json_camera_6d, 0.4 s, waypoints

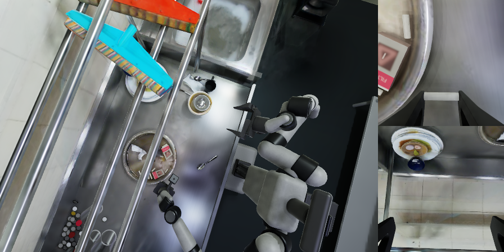R 178 -28 683, -75 -21 63, -32 95 -6, 89. L -135 348 988, -3 -4 100, 81 59 5, 30. Camera 1081, 0 -8 -100
{"right": {"position": [0.178, -0.028, 0.683], "rotation": [0.581, 0.241, 0.777, -0.318, 0.947, -0.055], "gripper": 0.089}, "left": {"position": [-0.135, 0.348, 0.988], "rotation": [0.591, -0.807, -0.014, 0.806, 0.590, 0.046], "gripper": 0.030}}

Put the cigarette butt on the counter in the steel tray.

{"right": {"position": [0.178, -0.028, 0.683], "rotation": [0.581, 0.241, 0.777, -0.318, 0.947, -0.055], "gripper": 0.089}, "left": {"position": [-0.141, 0.240, 1.015], "rotation": [0.570, -0.821, -0.022, 0.820, 0.569, 0.060], "gripper": 0.019}}
